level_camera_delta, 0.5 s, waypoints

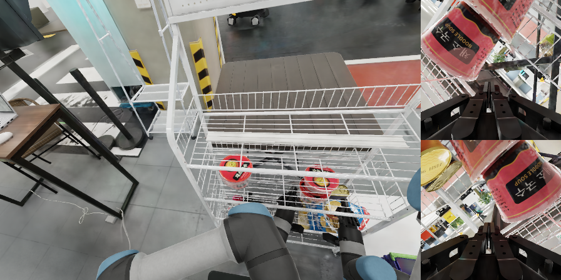R 417 840 280, 27 -1 96, -74 -64 20, 2. L 233 841 352, 53 -2 85, -62 67 40, 1. Camera 1400, -14 75 64, 98 19 0

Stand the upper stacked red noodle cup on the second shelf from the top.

R509499537500500500499 L522501531500500500499
